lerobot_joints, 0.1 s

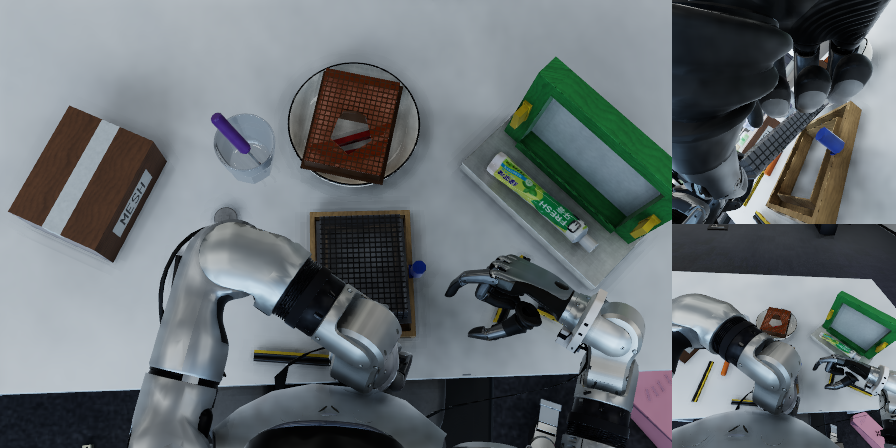R joints 14 -39 -14 2 18 -36 71, 177 -151 119, -43 82 -37, -85 -51 -15, 43, tips 4 -66 139, 2 -122 137, 13 -74 87, 27 -78 83, 40 -81 75. L joints -89 5 -79 -21 70 -76 -26, 172 -54 99, 82 -27 -51, -52 5 -86, 21, tips -3 77 133, -5 112 132, 5 79 82, 19 82 79, 34 82 75. Camera 61 -6 947, 25 1 -97, 4 -100 0
{"right_j1.pos": 13.6, "right_j2.pos": -39.1, "right_j3.pos": -13.6, "right_j4.pos": 1.6, "right_j5.pos": 17.9, "right_j6.pos": -35.9, "right_j7.pos": 70.6, "right_grip.pos": 51, "right_thumb_x.pos": 3.5, "right_thumb_y.pos": -65.5, "right_thumb_z.pos": 138.8, "right_index_x.pos": 2.5, "right_index_y.pos": -122.0, "right_index_z.pos": 137.1, "right_middle_x.pos": 13.1, "right_middle_y.pos": -74.0, "right_middle_z.pos": 87.2, "right_ring_x.pos": 26.8, "right_ring_y.pos": -78.0, "right_ring_z.pos": 82.6, "right_little_x.pos": 39.8, "right_little_y.pos": -80.9, "right_little_z.pos": 74.6, "left_j1.pos": -89.1, "left_j2.pos": 4.7, "left_j3.pos": -78.9, "left_j4.pos": -20.9, "left_j5.pos": 69.8, "left_j6.pos": -75.7, "left_j7.pos": -26.2, "left_grip.pos": 25, "left_thumb_x.pos": -3.4, "left_thumb_y.pos": 77.3, "left_thumb_z.pos": 132.5, "left_index_x.pos": -5.3, "left_index_y.pos": 112.0, "left_index_z.pos": 131.6, "left_middle_x.pos": 5.0, "left_middle_y.pos": 78.8, "left_middle_z.pos": 82.1, "left_ring_x.pos": 19.4, "left_ring_y.pos": 82.4, "left_ring_z.pos": 79.2, "left_little_x.pos": 33.9, "left_little_y.pos": 82.5, "left_little_z.pos": 75.2}

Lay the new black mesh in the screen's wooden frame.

{"right_j1.pos": 13.6, "right_j2.pos": -39.1, "right_j3.pos": -13.6, "right_j4.pos": 1.6, "right_j5.pos": 17.9, "right_j6.pos": -35.9, "right_j7.pos": 70.6, "right_grip.pos": 55, "right_thumb_x.pos": 3.8, "right_thumb_y.pos": -66.3, "right_thumb_z.pos": 138.6, "right_index_x.pos": 2.7, "right_index_y.pos": -121.3, "right_index_z.pos": 137.1, "right_middle_x.pos": 13.1, "right_middle_y.pos": -74.0, "right_middle_z.pos": 87.2, "right_ring_x.pos": 26.9, "right_ring_y.pos": -78.0, "right_ring_z.pos": 82.6, "right_little_x.pos": 39.8, "right_little_y.pos": -80.9, "right_little_z.pos": 74.6, "left_j1.pos": -89.5, "left_j2.pos": 3.6, "left_j3.pos": -81.9, "left_j4.pos": -20.5, "left_j5.pos": 74.9, "left_j6.pos": -74.0, "left_j7.pos": -23.2, "left_grip.pos": 0, "left_thumb_x.pos": -3.4, "left_thumb_y.pos": 77.1, "left_thumb_z.pos": 132.6, "left_index_x.pos": -5.3, "left_index_y.pos": 112.1, "left_index_z.pos": 131.6, "left_middle_x.pos": 5.0, "left_middle_y.pos": 78.8, "left_middle_z.pos": 82.1, "left_ring_x.pos": 19.4, "left_ring_y.pos": 82.4, "left_ring_z.pos": 79.2, "left_little_x.pos": 33.9, "left_little_y.pos": 82.5, "left_little_z.pos": 75.2}
